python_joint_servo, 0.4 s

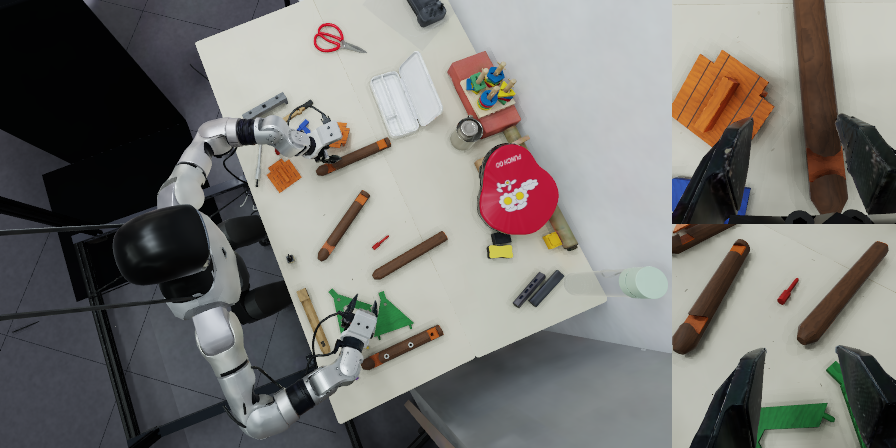R joints -6 -75 7 -7 57 15 40, 300 -203 111, 57 66 -48, 74 -67 -4, 43. L joints -47 59 -30 6 -94 51 35, 383 208 63, 66 -4 -75, -3 -100 3, 53. Camera 240 -160 1040, 7 17 -98, 93 -37 0
right.servo_j([-0.100, -1.309, 0.126, -0.118, 0.999, 0.270, 0.698])
right.gripper.move(0.043)
left.servo_j([-0.817, 1.025, -0.522, 0.108, -1.643, 0.885, 0.613])
left.gripper.move(0.053)

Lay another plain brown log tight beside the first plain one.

right.servo_j([-0.045, -1.289, 0.072, 0.051, 0.962, 0.094, 0.869])
right.gripper.move(0.044)
left.servo_j([-0.857, 0.919, -0.541, 0.143, -1.591, 0.834, 0.691])
left.gripper.move(0.054)
